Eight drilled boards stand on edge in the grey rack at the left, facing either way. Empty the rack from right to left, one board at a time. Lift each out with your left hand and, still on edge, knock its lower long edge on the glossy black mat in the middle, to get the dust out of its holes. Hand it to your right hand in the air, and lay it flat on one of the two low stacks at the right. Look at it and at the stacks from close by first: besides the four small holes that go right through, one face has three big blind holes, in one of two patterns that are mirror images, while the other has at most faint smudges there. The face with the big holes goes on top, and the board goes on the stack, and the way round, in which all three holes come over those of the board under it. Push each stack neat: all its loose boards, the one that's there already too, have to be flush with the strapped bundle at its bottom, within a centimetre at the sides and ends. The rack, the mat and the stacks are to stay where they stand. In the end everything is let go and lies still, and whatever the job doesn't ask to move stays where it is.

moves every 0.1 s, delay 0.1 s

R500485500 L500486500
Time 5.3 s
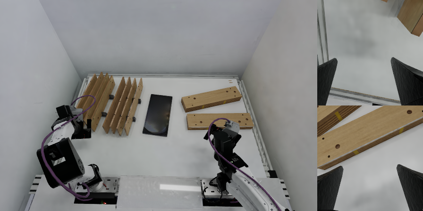C555 R578712356530537588592513463092 L391725356483591537598513514091

R500469500 L500471500
R502443509499497499500 L501444501
R504418520499494499500 L500418506503500501500
R510414535495489497500 L519419518509503500500
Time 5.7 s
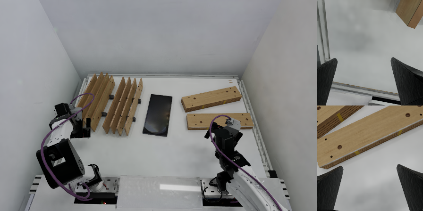C555 R579700358529538588592514463092 L391715357483592536598513514091

R513424545489483494500 L540436523511505498500
R510436550485477492500 L564469529512508495500
R506440552485472492500 L573489536514508493500
R500447541489473494500 L571494545518506494460
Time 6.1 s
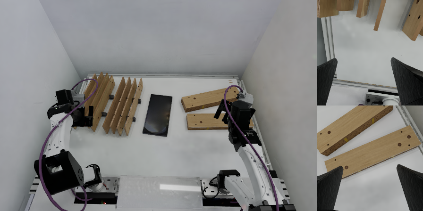C555 R586681371525547585595507468092 L403701364488588547599511505091

R498455530493477495500 L569496552522504494460
R495470512497484496500 L567493558525503494460
R495483503498489497500 L566491563528503493470
R497491498499494498500 L566492566528503493474
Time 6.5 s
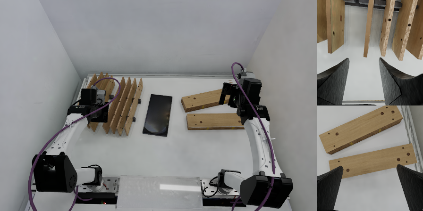C555 R587670382512554583599502485092 L427702375500581559600505493044

R500490499501496498500 L568493567528503493485
R501486501503498498500 L568489567528504492500
R502484503504498498500 L568486567529504492500
R502485503504499499500 L555483557526502492500
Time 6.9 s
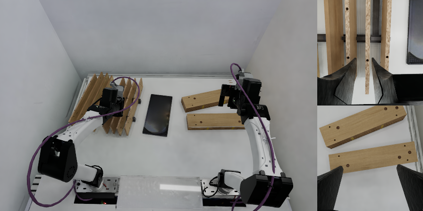C555 R586671381509557582599501489092 L448706389510569571599503483024

R502489502503500499500 L543480549524501492500
R501496501 L526476536519499493500
L513473528516497494500
L507475520512497495500
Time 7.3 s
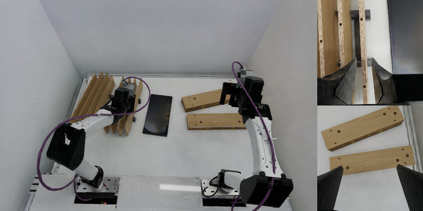C555 R586668381509554583599500490092 L460707399516559579598502479024

L505479516510497496500
L505481514508498496500
L505482513508498496500
L505484511507498497500
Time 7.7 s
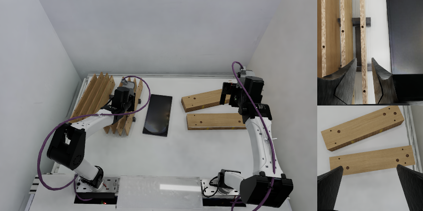C555 R586668381509554583599500490092 L461705401516555582598501480024

L504487509505499497500
L503490506503499498500
L501495503
hold
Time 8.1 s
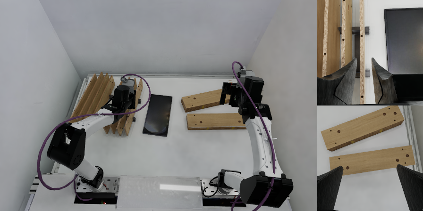C555 R586668381509554583599500490092 L462701403516550585598499482024

L499503499
L499504498
L499503498
L499503498
L499502498
L499502498
L499502498
L499502498
L499502498
L499502498
L499502498
L500502499
hold
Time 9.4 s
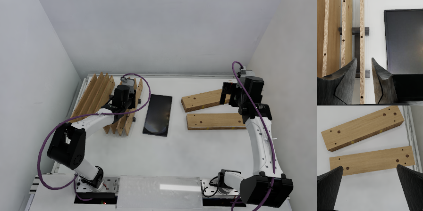C555 R586668381509554584599500490092 L462701403516551585598499482024

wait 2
R498500502500499502500 L498515498
R496500505500498504500 L496529497
R492499509500496508500 L496545497
R489499514500495511500 L497555499
R486498520501494515500 L500545502
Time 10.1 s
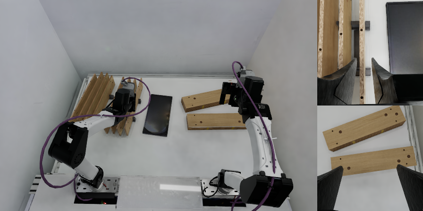C555 R585668382506554584600502491092 L461710401515553583598500482024

R484494523502493517500 L501529506504501498500
R481491525502492519500 L502508508507501497500
R479489526503492520500 L502497508507501497500
R478489526503491521500 L501496506506501498500
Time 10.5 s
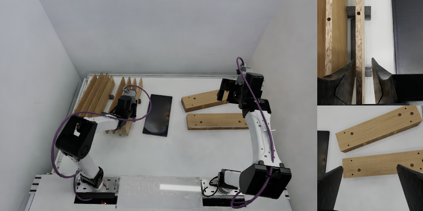C555 R582669388495555583599516496092 L461721401515554583598500482024

R478490525502491521500 L500499503503501499500
R479489525502491521500
R479488525502491522500 L499503500
R478488525503490522500 L499503500
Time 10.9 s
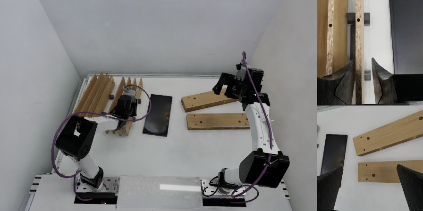C555 R577669395480552583594533502092 L462720402516551584598499482024

R478488524503490522500 L499503500
R478487524503490522500 L499501500500500500476
R479486524503490521500 L500500500501500500476
R480485524503490521500 L500500500500500500484
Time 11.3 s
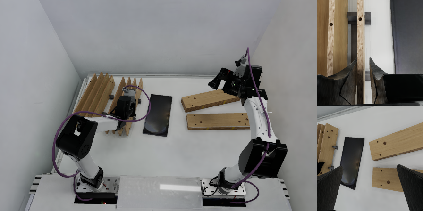C555 R571669402465546581586550509092 L461720403515551585598500483012

R480485524503490521500 L503500499500501499493
R481486523502491521500 L503489499500501499493
R482486522502491521500 L503478499500501499493
R484486519502491519500 L503459499
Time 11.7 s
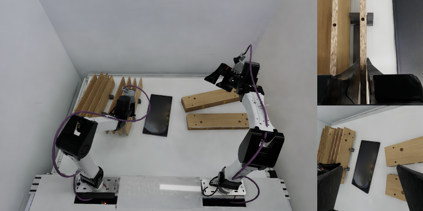C555 R566668409452538579575565515092 L460720403515551585598500483008

R485486517503492516500 L502441499
R488486512503493513500 L526434497501504499493
R490487509503494510500 L551431497505508498493
R492488505502495507500 L586449492506514497493
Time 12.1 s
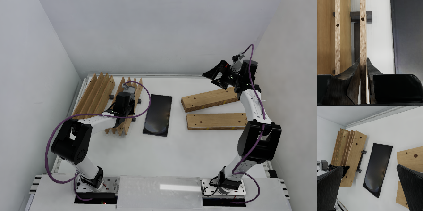C555 R563667414444530577564574518092 L462713401515555582598502481008

R494490503502496505500 L611470485505519496493
R496493502501496503500 L591504488504514497493
R496494501501496502500 L561534496502507498493
R497496501500497502500 L525536505503499498493
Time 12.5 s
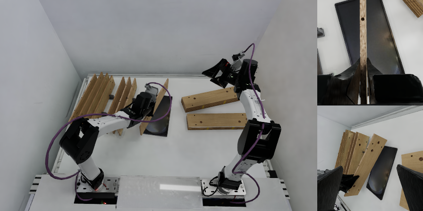C555 R562665415442526577562576520092 L493711393535555576591500458008

R497497501500497502500 L505522513506494496493
R498498501 L502507514508494495493
L501508513508495496493
L501514511506495497493
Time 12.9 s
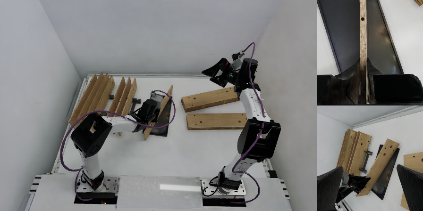C555 R561665415440525576560577522092 L497721393536555575590500457008

L500520509504495498493
L498494506502496499493
L497468503500496501493
L499443500502496505493
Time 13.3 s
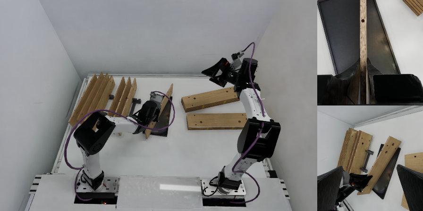C555 R561664415439525575559577523092 L498721395537549579591499458008

L503418499506495509493
L509407500515492514493
L518400501524492517493
L521405501530491521493
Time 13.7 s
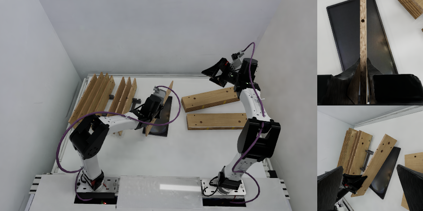C555 R561664415439525575559577523092 L501709394531551580591508460008

L515414501531489524493
L509419504532486525493
L507422506532485525493
L504433507528485521493
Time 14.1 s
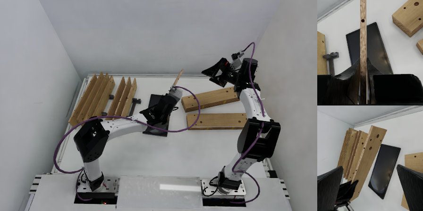C555 R561664415439525575559577523092 L511690392522534591586537466008

L501439506524487516493
L496448505518489508493
L493455505513490502493
L493461504510492498493
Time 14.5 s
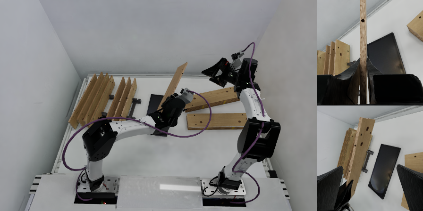C555 R561664415439525575559577523092 L513683393513520597578558478008

L496466503508493496493
L497469502507494496493
L498471501506495495493
L499473501505496495493
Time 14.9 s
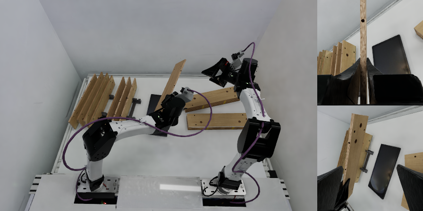C555 R561664415439525575559577523092 L512679394509517598578560483008

L500482500504498496493
L499491499
L499497498
hold
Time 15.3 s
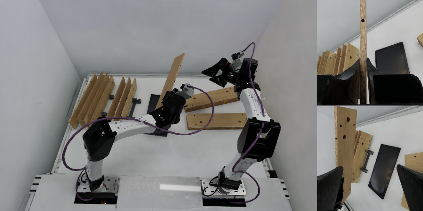C555 R561664415439525575559577523092 L513674395506512599581557488008

hold
hold
R499500499500501501468 L499500500496502495493
R497499497499501502468 L499499501493504489493
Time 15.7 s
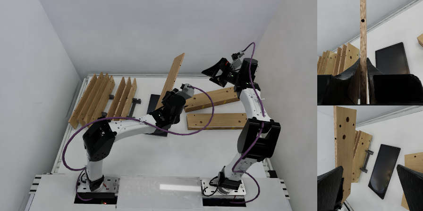C555 R561664415439525575559577523088 L513674395506512599581557488008

R495499495499501504476 L499497503488507480493
R492499492499501506500 L499491505484509471493
R489499489499502507500 L498486507482510464493
R486499486498502509500 L498484508480510460493
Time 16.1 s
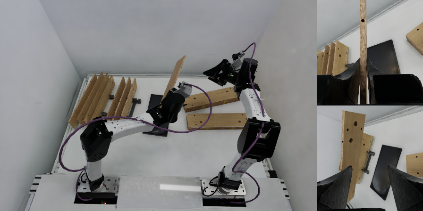C555 R561665415439524576557579520060 L513675395514520597587544478008

R483495484499502510500 L500488505479512459493
R482492483500503512500 L505492502478513459493
R478493482500502513500 L508494500477514459493
R477493481499502513500 L509493499477515459493
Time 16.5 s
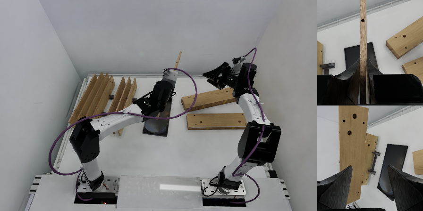C555 R559665412441521578551585516060 L511671398529529591594507467008

R478492482499502514500 L509490498477515458493
R478492483499503514500 L509486498478515458493
R479492483499503514500 L509484496478515457493
R479493483499504514500 L510485495478515457493
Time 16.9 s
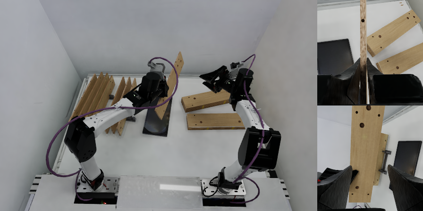C555 R554664408441515579540591513060 L511671401548534581587468462008

R480493483500504514500 L510485494478516457493
R481494482499504514500 L510483494479516456493
R481493483499504514500 L510480495480516456493
R481493483499504514500 L510479496480516455493
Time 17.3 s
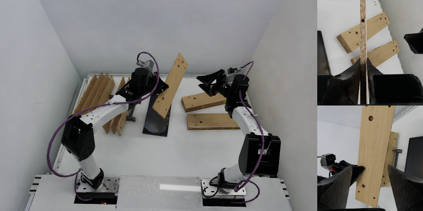C555 R549663404442510581529595509060 L510669402565530570567433467008

R482494483499504514500 L510480497480516455493
R483496483499504514500 L510484498480517456493
R485496485499504513500 L509490500479517458493
R487496487500503512500 L507493500479517459493
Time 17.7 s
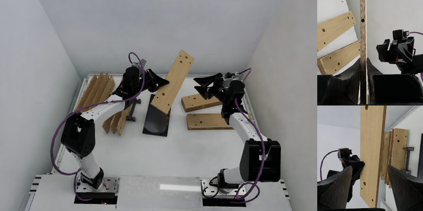C555 R544662400444505583518598507060 L511663403579513560533409476008

R489496488500503510500 L504492498482515465493
R490497489500503509500 L502490497486513471493
R484499498500502506500 L500490495492510480493
R477499506501501504500 L498492495495508487493
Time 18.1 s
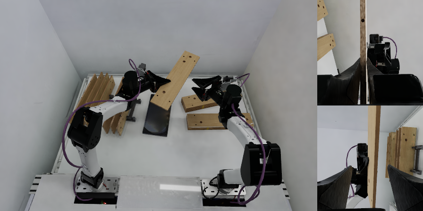C555 R542660398447501585509599505060 L513662405586498552503400491008

R471501515 L497499497497505493493
R469502522 L497506499497504496493
R472498523 L497510501496503498493
R476494520502502501500 L496512501496503499493
